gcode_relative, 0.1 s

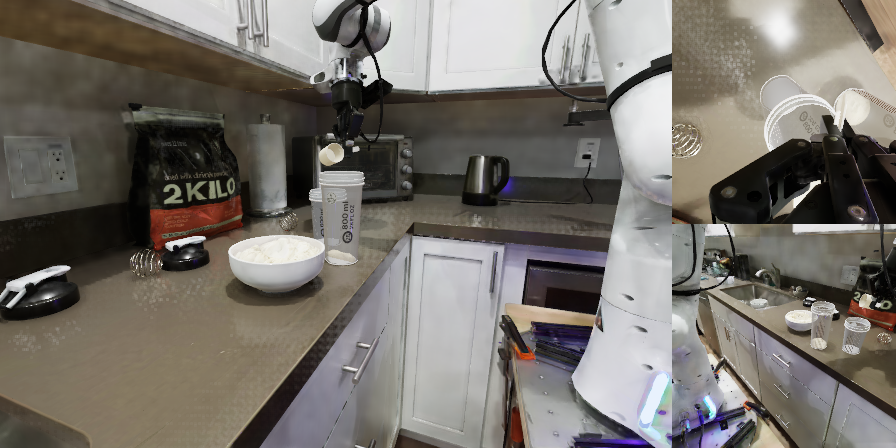R 526 -290 222, -11 23 -97, -72 65 24, 4. Camera 228 535 245, 36 -90 -23, -93 -37 0

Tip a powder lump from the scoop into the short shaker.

G91 G1 X1.7 Y-0.5 Z-3.0 A-0.1 B-0.3 C0.0 S0.1
